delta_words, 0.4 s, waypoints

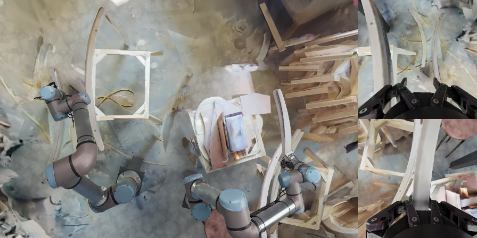R 750 1649 -402, 0 100 0, -100 0 -1, 45. L -618 1821 -17, -1 99 -11, -100 0 5, 80. Camera 2285, 5 100 -8, 100 -5 0

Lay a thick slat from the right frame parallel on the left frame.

R left 126 up 40 away 130 tipaway 0 close 41 L left 97 down 114 near 110 tipnear 4 cw 2 open 1
